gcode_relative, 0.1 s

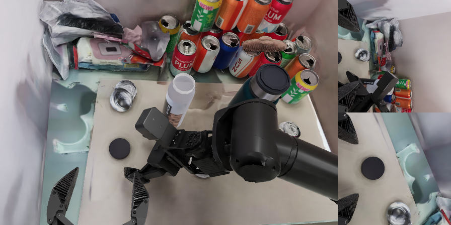R 360 187 32, 29 53 -80, 87 -49 -1, 92. L 273 236 226, 96 -13 -26, -14 -99 -2, 92. Camera 154 203 706, 42 -15 -89, -7 -99 14

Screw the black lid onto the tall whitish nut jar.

T1 G91 G1 X0.0 Y2.8 Z-0.1 A0.1 B0.1 C0.5 S92.4
